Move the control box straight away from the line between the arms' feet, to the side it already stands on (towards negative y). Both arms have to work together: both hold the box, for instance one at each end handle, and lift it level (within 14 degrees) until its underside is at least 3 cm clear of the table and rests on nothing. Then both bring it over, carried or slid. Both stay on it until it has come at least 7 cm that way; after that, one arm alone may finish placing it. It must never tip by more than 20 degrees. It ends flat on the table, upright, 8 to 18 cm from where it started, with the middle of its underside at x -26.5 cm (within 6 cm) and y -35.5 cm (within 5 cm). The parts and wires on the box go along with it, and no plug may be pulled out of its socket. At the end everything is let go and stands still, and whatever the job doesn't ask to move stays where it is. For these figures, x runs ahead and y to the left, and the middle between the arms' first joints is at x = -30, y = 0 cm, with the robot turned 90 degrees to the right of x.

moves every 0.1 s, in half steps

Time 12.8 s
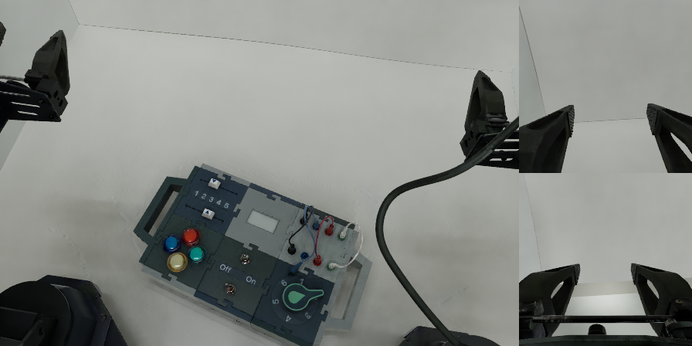C563 R573592327500514599400498500067 L435589344517509598599502483067

R477512495495492507500 L506512497496502500500
R456524487488486514500 L513524494490506501500
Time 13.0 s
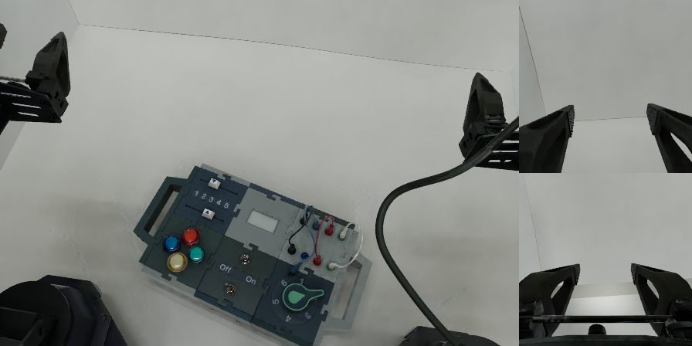C563 R571593326498516599400497499067 L435591344517510598599502483067

R435534480482480518495 L521536491486508500495
R426538475480476521495 L525542491484510500495
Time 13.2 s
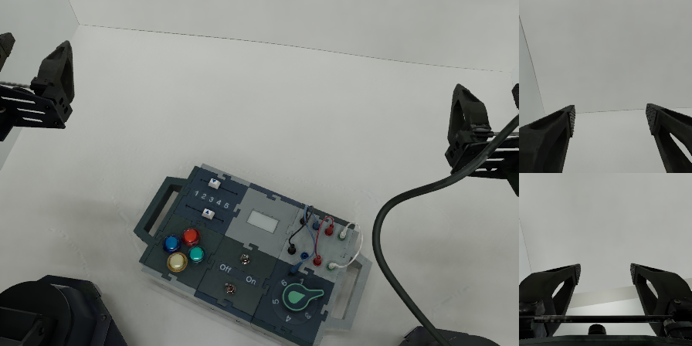C563 R566596324491522597401491493064 L436594343518515597598501482064

R441532477484482514500 L525534491486510500500
R442534473482482514500 L523534491486510502500
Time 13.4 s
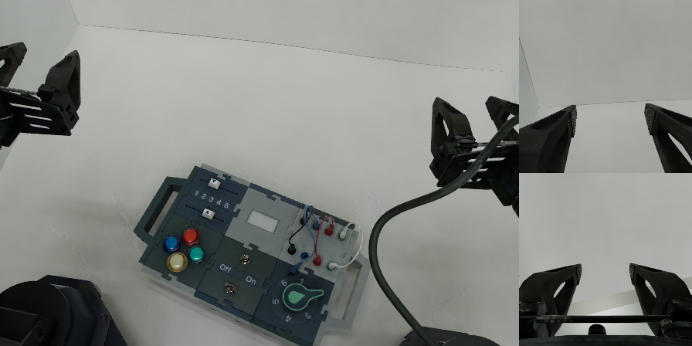C563 R561599322485526595402485488062 L437597342520519596598500479063

R440538469480482515500 L523540489484510502500
R446534472481484512500 L521534489486508502500
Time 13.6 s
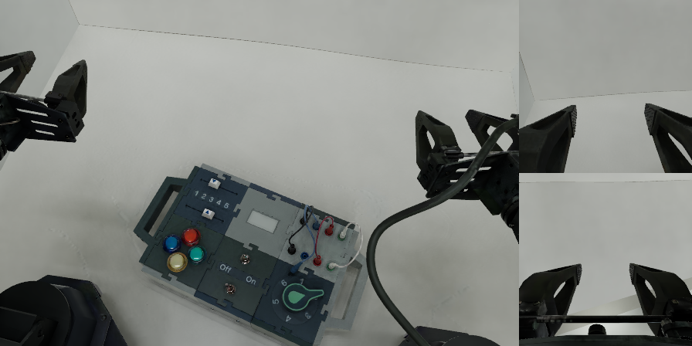C563 R556603320478531592403479485062 L439600341522523595597500477063

R448536468479484511495 L523538489484508502494
R447540462475484511495 L525542487482510502494
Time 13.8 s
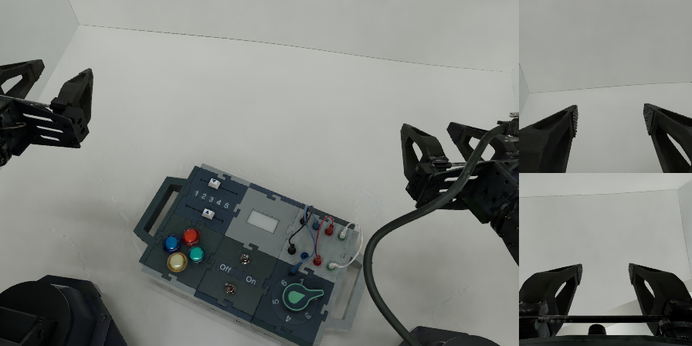C563 R552606317473536589405474482059 L440603341524528593597499476059

R454534467479484511500 L525538489484508502500
R455538461477484509500 L523540487484508502500
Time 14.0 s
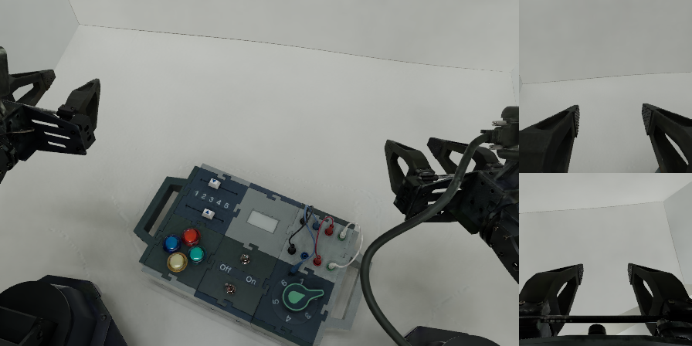C563 R547609314468542585407470479058 L442607340525532591597498474058

R454542455473486511500 L522542485482510504500
R459538459475488509500 L522536485484510504500
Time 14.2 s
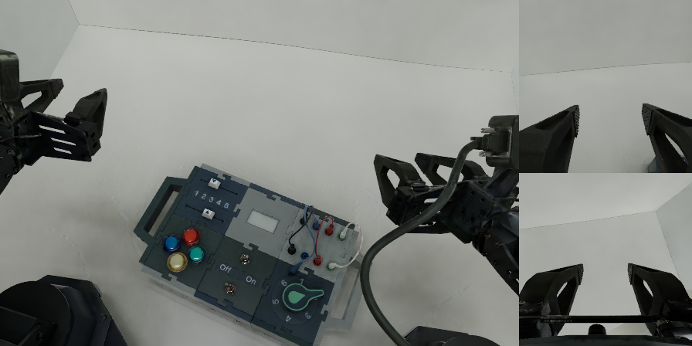C563 R544613310463547580409465479058 L443610338527537589596498472058

R460540456472488505494 L522540483480508504494
R462544452470490506494 L522544481480508502494
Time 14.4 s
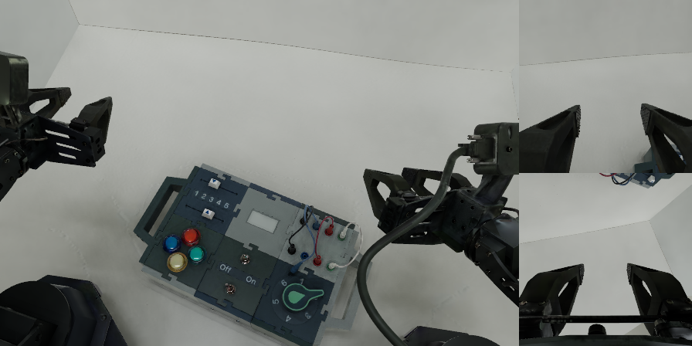C563 R541616307460553575410461480054 L445614337528543586596497471054

R467540458474490503500 L520538483482510504500
R470542451472490501500 L520540483480508504500
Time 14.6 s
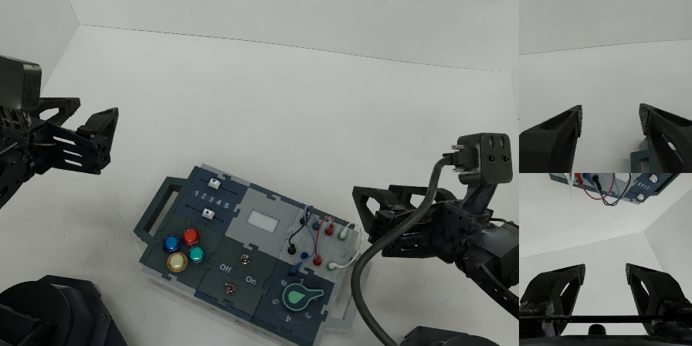C563 R538619303457558570412458480053 L446617336529548583595496469052

R473550447468494498500 L522546481478508505500
R477538457474494499500 L520536483483508506500
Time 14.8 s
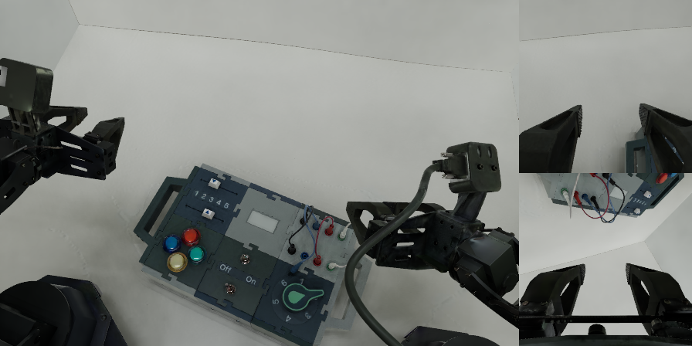C563 R535623298456564563412455484052 L447621334530553579594496467052

R480540454473494495495 L518540480481508506495
R486546449467500494495 L517544478477508507495
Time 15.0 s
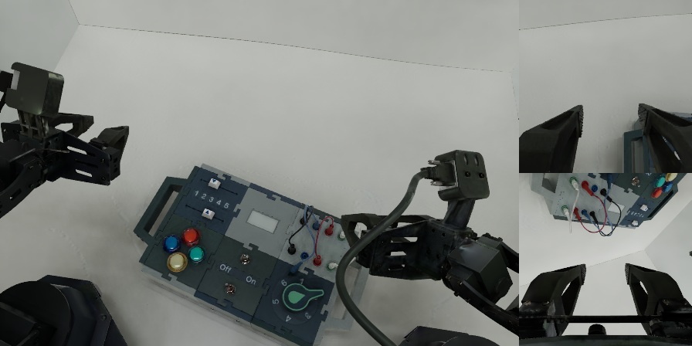C563 R534626295456569558412454488049 L448625333530559575594496466049

R485554441463500490494 L519550473473510507494
R489554441464500486500 L519552472473510509500
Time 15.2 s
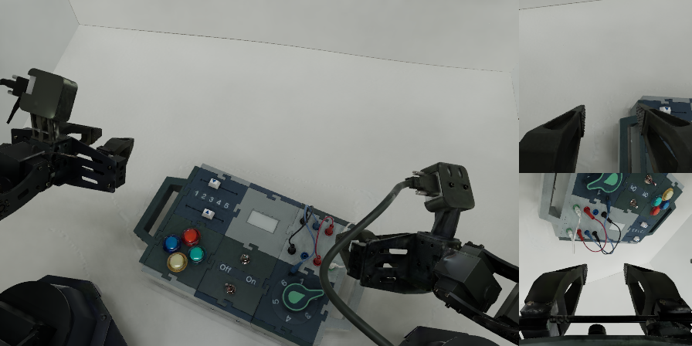C563 R533631290458576549411455493046 L449629330530566569593495465046

R498550448468504484495 L517548474473508509500
R502548449470508482500 L517544476473508511500
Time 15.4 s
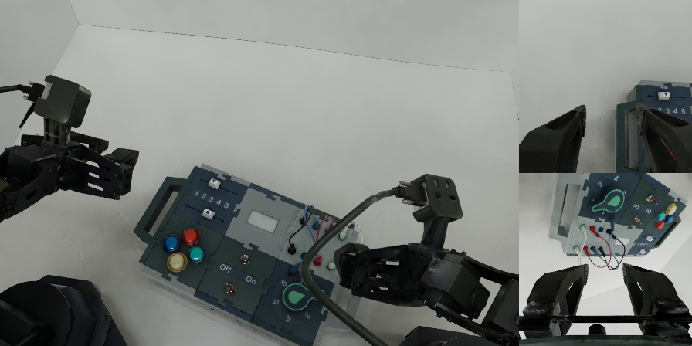C563 R532635285462582542409458500043 L450634328529572563593495463045

R505542455473510481500 L515540476473506511495
R507540459475512479500 L515534478475506511495
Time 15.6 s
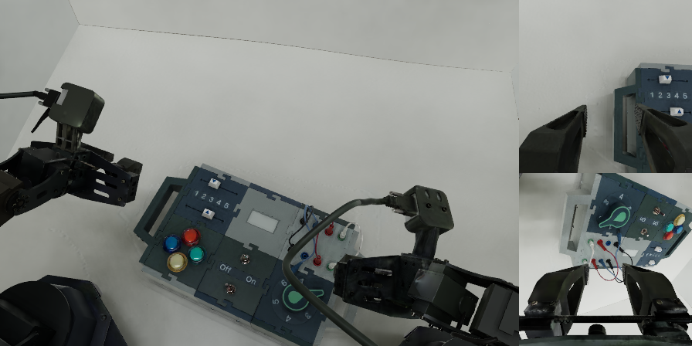C563 R533639281468588536407463508042 L451639325527579555593495463042

R510536465479514476495 L514530482477506511494
R510534469483516476495 L512530482477506511500
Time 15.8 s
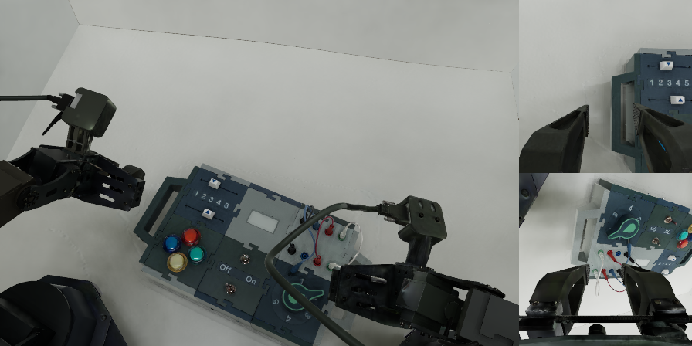C563 R534642278476592531406470516039 L451643323524584548592495462039

R509526475487518475495 L512526484477504511495
R507522479489518475500 L514526484477504511500
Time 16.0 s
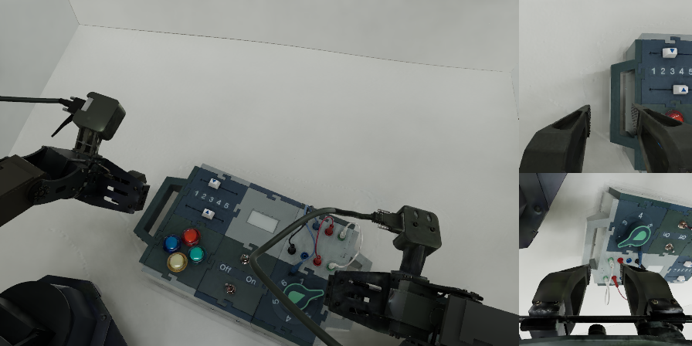C563 R535646275486595528405479523037 L452646321521589541592496461036

R506518485493520475495 L512524486477504513500
R505516489495522476500 L512522486477504513500
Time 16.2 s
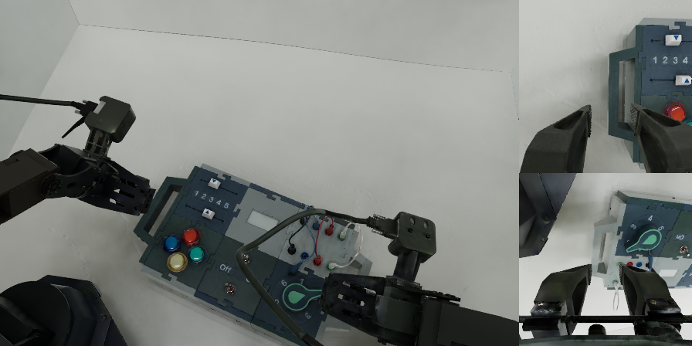C563 R536648274495596526406487531034 L452649320517593534592497461035

R503516492499524476500 L511522489478504515495
R501516494501524476500 L509522491480502515495
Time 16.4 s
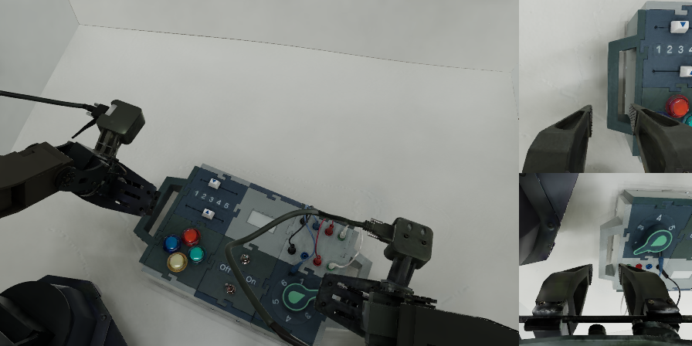C563 R537650273504597525408494539033 L452652318513596526592498461032

R500520500502514484500 L510524499487502510500
R499520506503504492500 L511520507
